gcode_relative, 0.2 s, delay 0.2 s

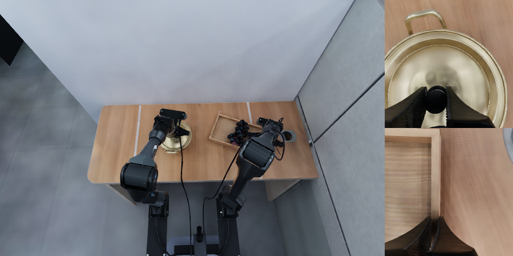R 283 -332 31, 16 -5 -99, -34 -94 0, 7. L 307 95 102, 33 -6 -94, -18 -98 0, 23. Camera -196 -21 1037, 49 3 -87, 1 -100 -2

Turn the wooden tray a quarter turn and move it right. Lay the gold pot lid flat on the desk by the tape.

T1 G91 G1 X-9.6 Y-7.0 Z1.0 A0.1 B0.1 C-6.6 S0.0
T2 G91 G1 X1.0 Y26.4 Z6.1 A0.0 B0.1 C4.4 S0.0
